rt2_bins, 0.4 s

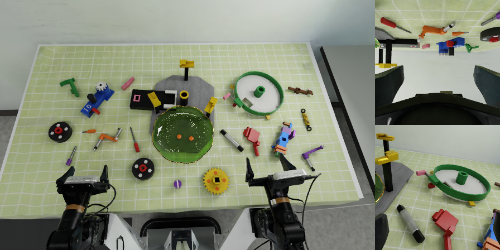R 181 -283 161, 97 4 -24, 8 -99 14, 102. L 172 294 128, 91 -1 -41, 1 100 -2, 102. Camera -3 1 868, 41 -4 -91, -4 -100 3

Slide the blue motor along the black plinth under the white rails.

0 128 128 128 128 128 128 0 153 128 173 123 111 131 0
